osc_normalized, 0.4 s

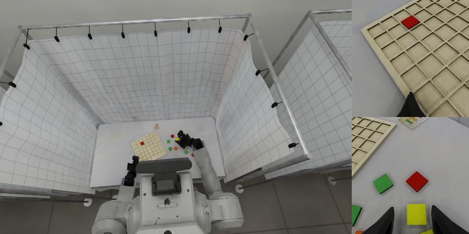R 497 -75 29, 45 65 -61, 77 -63 -10, 43. L 357 239 19, 78 -13 -62, -24 -96 -11, 0. Camera 37 -30 1355, 44 -3 -90, -7 -100 0

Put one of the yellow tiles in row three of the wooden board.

[0.002, 0.002, 0.007, 0.000, 0.000, 0.000, 0.01, 0.000, 0.000, 0.000, 0.000, 0.000, 0.000, 1.00]
